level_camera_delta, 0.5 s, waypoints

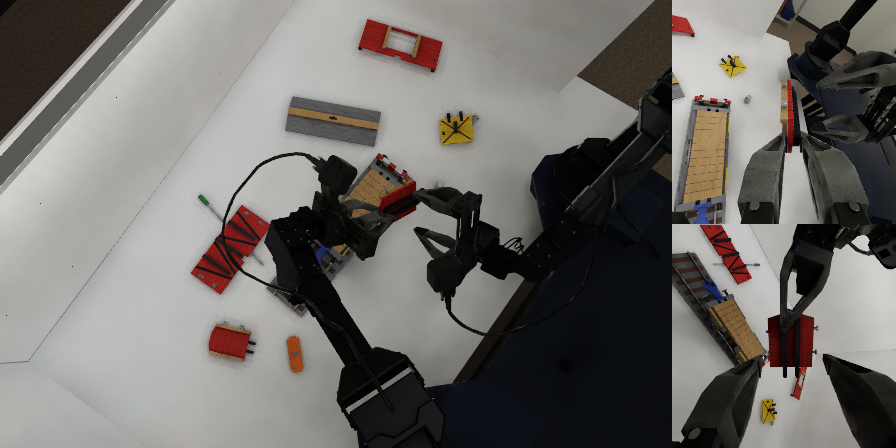R 140 992 232, -70 49 52, -8 -78 62, 69. L 80 1008 230, 79 55 26, 57 -54 -62, 12. Camera 1280, 0 98 21, 100 0 0

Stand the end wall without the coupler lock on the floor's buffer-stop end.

R491447509475479498501 L482494496508524521488
